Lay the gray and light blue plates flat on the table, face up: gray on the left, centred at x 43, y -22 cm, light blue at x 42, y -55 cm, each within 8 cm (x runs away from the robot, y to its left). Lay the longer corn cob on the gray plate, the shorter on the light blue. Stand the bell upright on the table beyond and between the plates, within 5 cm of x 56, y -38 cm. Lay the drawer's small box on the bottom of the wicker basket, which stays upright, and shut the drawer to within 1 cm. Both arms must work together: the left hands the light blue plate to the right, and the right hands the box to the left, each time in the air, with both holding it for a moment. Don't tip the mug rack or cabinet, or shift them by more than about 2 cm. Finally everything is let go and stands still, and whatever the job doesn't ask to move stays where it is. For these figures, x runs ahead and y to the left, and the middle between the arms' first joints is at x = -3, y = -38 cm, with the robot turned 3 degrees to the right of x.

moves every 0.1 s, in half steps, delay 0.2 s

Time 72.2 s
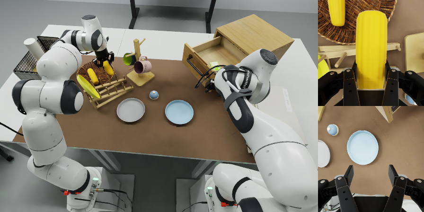C557 R566679383475592529594531483068e570618245 L414710456501600502583498556046e403625337

R539460561497486488500 L531480400505494509490
R531468553495488491500 L522482416504496506490
R533472560495488491500 L525484413506496507490
R535476565496488489500 L524488410506496507490
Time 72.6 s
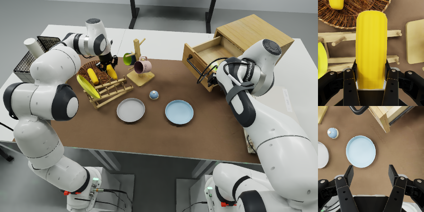C557 R569673388478593531596527488068e571616249 L421709446500600503583499556046e403620329

R538474573497486488500 L532490403506494507490
R532480562497490492500 L520490419506494507490
R531484568497490492500 L523490418506496507490
R535488574498488490500 L524492416506496507490
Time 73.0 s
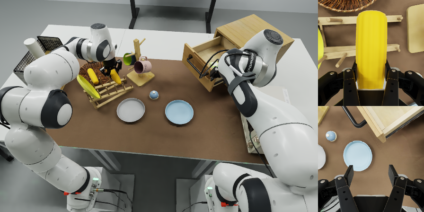C557 R573669395481593531597522493068e573613255 L429709437499600503583499556046e401617321

R537488584499488488500 L529496408506496507490
R531492573497490492500 L520494424506494507490
R533496580499490493500 L521494422506494507490
R532498586500490491500 L522494420508494508490
